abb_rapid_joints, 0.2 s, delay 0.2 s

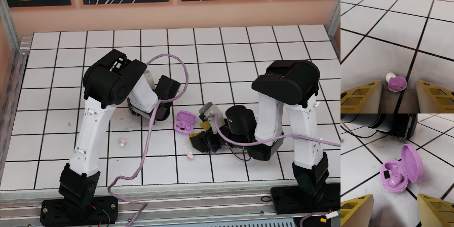R joints 46 111 15 71 -2 -1, 245 -33 27, 59 69 -42, 76 -65 0, 54. L joints -39 121 54 19 -49 -40, 410 137 12, 81 32 -50, 36 -93 -2, 38. Camera -672 116 1124, 67 -5 -74, -7 -100 0
T_ROB_R: MoveAbsJ [46.4,110.7,14.8,71.5,-2.1,-1.0], vmax, fine, tool0;
T_ROB_R: g_MoveTo 53.8;
T_ROB_L: MoveAbsJ [-39.0,121.5,53.6,18.7,-48.6,-39.9], vmax, fine, tool0;
T_ROB_L: g_MoveTo 37.7;

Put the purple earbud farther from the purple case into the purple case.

T_ROB_R: g_MoveTo 53.7;
T_ROB_L: MoveAbsJ [-38.4,121.6,54.5,17.1,-48.1,-40.7], vmax, fine, tool0;
T_ROB_L: g_MoveTo 38.4;
